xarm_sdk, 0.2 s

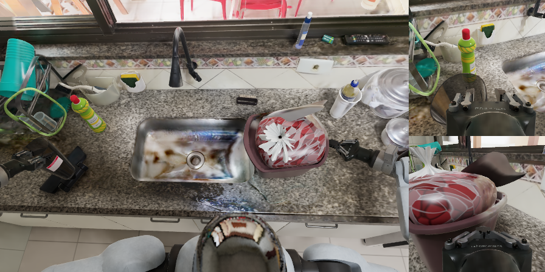R 476 -369 136, 55 77 -33, 81 -58 0, 0. L 366 677 257, 71 -27 -65, -35 -94 0, 42. Camera 2 19 1116, 45 8 -89, 4 -100 -7
right.set_servo_cartesian([476.4, -369.2, 136.3, 179.6, -70.8, 54.9])
right.set_gripper_position(0)
left.set_servo_cartesian([365.9, 676.7, 256.5, 179.8, -49.7, -20.1])
left.set_gripper_position(349)

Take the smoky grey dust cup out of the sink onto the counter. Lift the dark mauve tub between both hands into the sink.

right.set_servo_cartesian([474.8, -364.2, 139.2, 179.8, -71.4, 55.3])
left.set_servo_cartesian([365.7, 678.0, 255.5, 179.9, -49.8, -19.9])
left.set_gripper_position(364)
